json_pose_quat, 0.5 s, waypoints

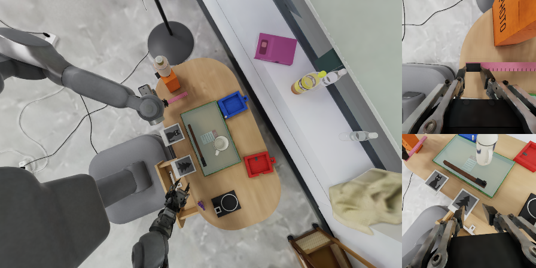R 262 -92 142, 38 33 -86, 66 -75 0, 46. L 285 332 69, -3 33 -94, 100 6 -1, 30. Camera 411 54 841, 2 6 -100, 93 -37 0
{"right": {"position": [0.262, -0.092, 0.142], "rotation": [0.092, -0.904, -0.340, -0.243], "gripper": 0.046}, "left": {"position": [0.285, 0.332, 0.069], "rotation": [0.125, -0.675, -0.719, -0.113], "gripper": 0.030}}

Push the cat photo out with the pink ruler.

{"right": {"position": [0.263, -0.093, 0.142], "rotation": [0.091, -0.904, -0.340, -0.243]}, "left": {"position": [0.281, 0.337, 0.038], "rotation": [0.137, -0.635, -0.753, -0.108], "gripper": 0.000}}
